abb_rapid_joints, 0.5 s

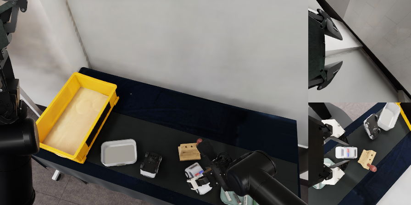R joints -54 -27 89 -71 -66 51 -3, 479 -93 54, 18 19 -96, 74 -68 1, 83. L joints -11 21 16 -137 -14 8 13, 415 382 952, 47 18 87, 64 -74 -19, 83. Camera 179 20 1058, 51 17 -84, 31 -95 0
T_ROB_R: MoveAbsJ [-53.8,-26.8,88.6,-71.2,-66.3,51.0,-2.8], vmax, fine, tool0;
T_ROB_R: g_MoveTo 82.6;
T_ROB_L: MoveAbsJ [-11.4,20.9,15.6,-136.5,-14.4,8.5,13.1], vmax, fine, tool0;
T_ROB_L: g_MoveTo 82.8;

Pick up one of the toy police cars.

T_ROB_R: MoveAbsJ [-52.3,-22.5,90.3,-63.4,-63.5,47.6,0.4], vmax, fine, tool0;
T_ROB_R: g_MoveTo 77.9;
